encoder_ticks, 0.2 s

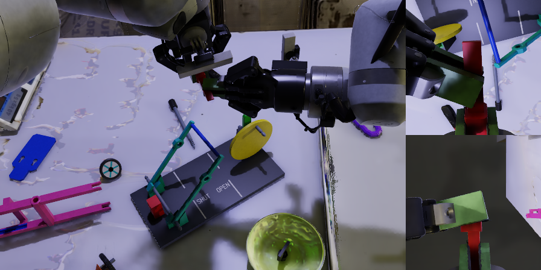R joints -19 14 39 -128 102 113 -53, 511 94 330, 9 100 -2, 0 -2 -100, 10. L joints 34 -4 -52 -116 -3 122 142, 546 119 331, 12 -4 -99, -37 92 -8, 18. Camera -8 13 846, 62 13 -78, 9 -99 -9
1827,2212,2492,592,3211,3331,1448,10,2438,2006,1452,723,2015,3435,3661,18

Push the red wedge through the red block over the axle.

1827,2212,2492,592,3211,3331,1448,24,2438,2006,1452,723,2016,3435,3660,0
